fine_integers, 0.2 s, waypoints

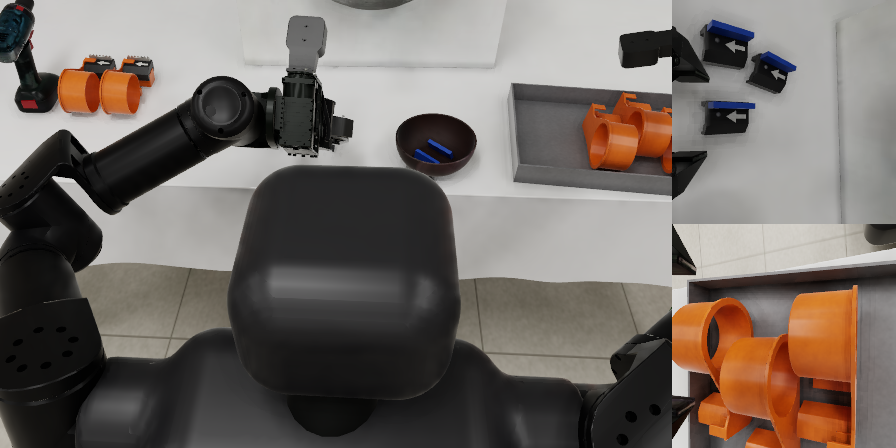R 552 -536 86, 0 -17 -99, 99 -12 2, 93. L 559 55 57, 71 -3 -71, -5 -100 0, 60. Camera -216 -22 685, 68 5 -74, 5 -100 -2
55155,-53560,8589,22574,19937,-1744,9302,55919,5464,5713,28858,-693,11952,6026

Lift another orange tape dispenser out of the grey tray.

55055,-54270,8548,22525,19880,-1978,9327,55729,5027,5688,28865,-727,11860,6024
